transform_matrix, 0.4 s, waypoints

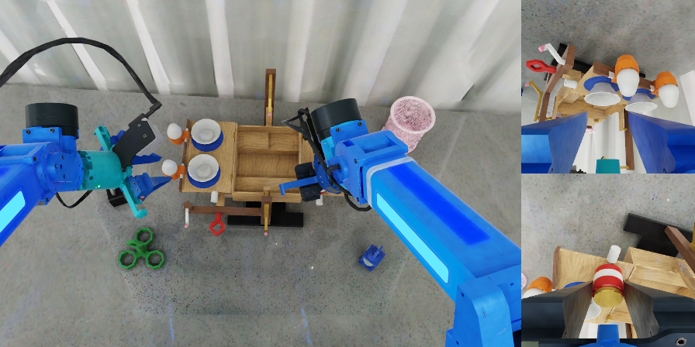R 445 -107 130, 31 8 -95, -25 97 0, 34. L 448 170 166, 36 -62 -70, 86 50 0, 42. Camera 145 4 802, 42 0 -91, 1 -100 1
right matrix: -0.917 -0.247 0.312 0.445 -0.234 0.969 0.078 -0.107 -0.322 -0.001 -0.947 0.130; gripper: 0.034
left matrix: -0.352 0.864 0.359 0.448 0.601 0.503 -0.622 0.170 -0.718 -0.003 -0.696 0.166; gripper: 0.042

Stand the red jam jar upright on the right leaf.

right matrix: -0.914 -0.239 0.328 0.451 -0.226 0.971 0.079 -0.106 -0.337 -0.002 -0.942 0.125; gripper: 0.000
left matrix: -0.351 0.864 0.360 0.448 0.601 0.503 -0.621 0.170 -0.718 -0.002 -0.696 0.166; gripper: 0.043
